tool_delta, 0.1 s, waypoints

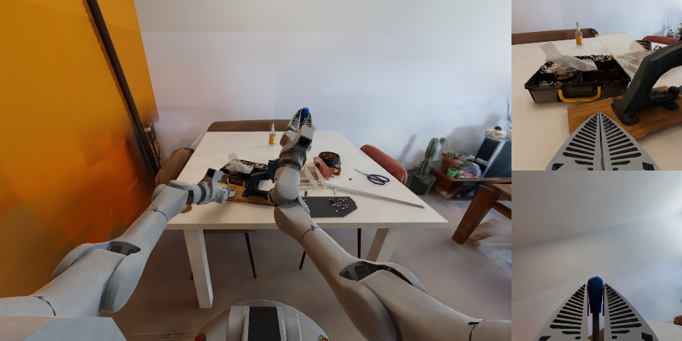R 177 175 767, 29 -47 84, 92 36 -12, 26. L -102 538 801, 43 48 76, 87 0 -49, 0. Base. Camera 573, 0 47 88, 100 -1 0

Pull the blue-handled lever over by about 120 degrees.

R487570494484501529496 L494499500500498499500 B500500500
